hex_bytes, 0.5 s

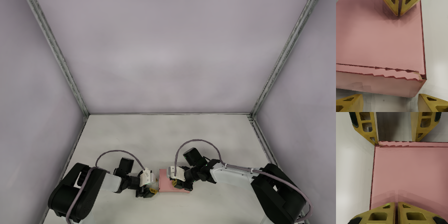R 36 807 323, -66 75 0, -1 -1 100, 0. L -56 840 322, 86 51 7, 10 -2 -100, 45. Camera 861, 0 71 70, 100 -1 0

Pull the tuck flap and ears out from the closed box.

8008008008098007F5FFF8157F8829800800800838
